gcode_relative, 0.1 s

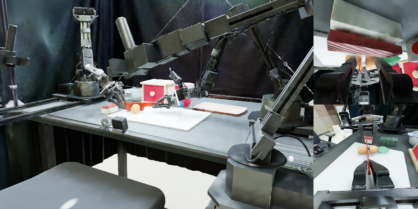R -56 19 39, -42 87 -27, 90 43 -3, 4. L -103 146 35, 31 -67 -68, 90 43 -1, 34. Camera -985 -524 287, 85 48 -22, 50 -87 0

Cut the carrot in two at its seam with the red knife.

T1 G91 G1 X-2.6 Y-1.4 Z0.6 A0.0 B0.0 C0.0 S0.0
T2 G91 G1 X-3.3 Y7.3 Z11.8 A-1.2 B1.9 C-1.7 S34.4
